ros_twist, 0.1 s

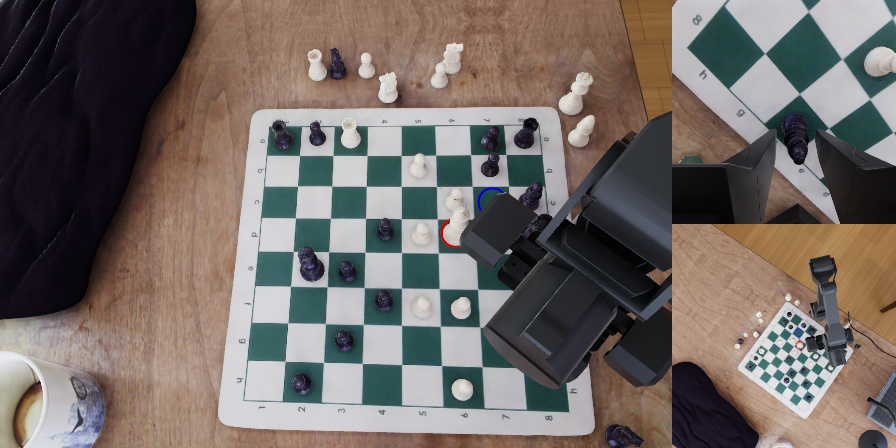R 86 100 31, -1 0 -100, 75 -66 -1, 28. Camera 238 233 578, 9 -36 -93, -100 -3 -8

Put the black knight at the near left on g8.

twist: {linear: {x: -0.001, y: -0.001, z: 0.042}, angular: {x: 0.00, y: 0.00, z: -0.03}}
gripper: {position: 0.029}
